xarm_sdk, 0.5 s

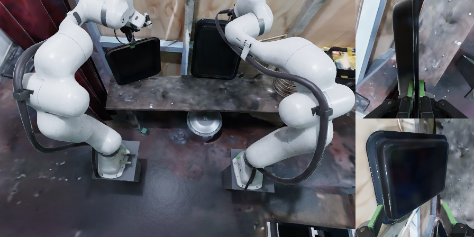R 584 -215 423, 41 -1 -91, -91 1 -41, 86. L 486 305 381, 7 4 -100, -88 -46 -8, 6. Camera -291 18 1220, 41 1 -91, 8 -100 2
right.set_servo_cartesian([584.0, -214.7, 423.2, -155.8, -0.2, -90.5])
right.set_gripper_position(850)
left.set_servo_cartesian([486.4, 305.3, 380.9, -175.6, 0.3, -62.2])
left.set_gripper_position(64)

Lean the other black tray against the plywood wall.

right.set_servo_cartesian([584.2, -214.7, 423.4, -155.8, -0.2, -90.4])
left.set_servo_cartesian([479.4, 285.1, 417.9, -180.0, 0.0, -27.5])
left.set_gripper_position(0)
